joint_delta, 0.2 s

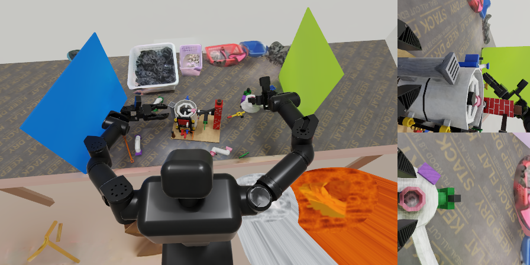R joints 82 -128 -68 -65 -99 33 5, 675 -388 89, 64 17 -75, 22 -97 -3, 57. L joints -69 41 -91 -51 71 -18 -60, 595 144 97, 22 -94 -25, -97 -23 1, 50. Camera -167 -34 1178, 49 0 -87, -3 -100 -1

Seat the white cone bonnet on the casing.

R513479503531502493511499 L500500500500500500500499
